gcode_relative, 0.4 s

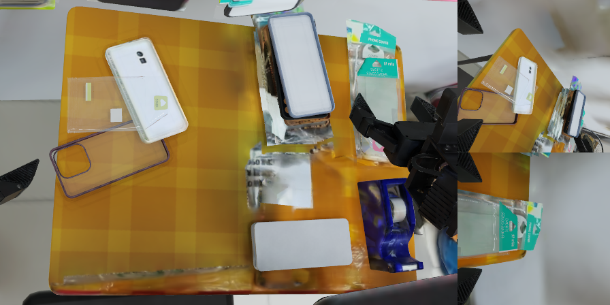R 432 -340 27, 76 -3 -64, -3 -100 0, 103. L 344 247 139, 45 -64 -62, -82 -57 0, 103. Camera 154 194 903, 19 -27 -94, -6 -96 27

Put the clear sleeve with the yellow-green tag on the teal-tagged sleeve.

T1 G91 G1 X-2.3 Y0.8 Z19.8 A0.0 B0.0 C0.0 S102.2
T2 G91 G1 X21.9 Y-35.5 Z-24.2 A-2.7 B-0.8 C-11.4 S103.0
